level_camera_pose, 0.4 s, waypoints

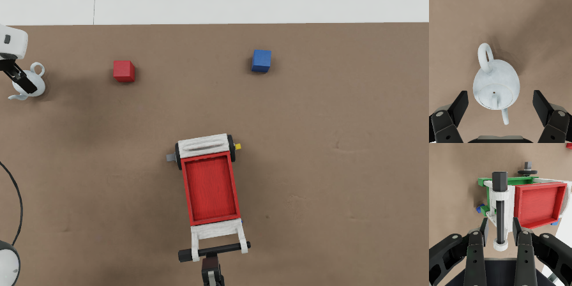R -4 580 -169, -6 91 42, -14 -42 89, 38. L -540 793 270, -13 98 -16, 70 -2 -72, 88. Camera 873, 0 99 12, 100 0 0
R499645208494591542486458589038 L365698317487598484570498428088

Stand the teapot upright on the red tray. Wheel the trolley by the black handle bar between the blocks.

R499645207494591541485458590038 L364699319486598485569499428088
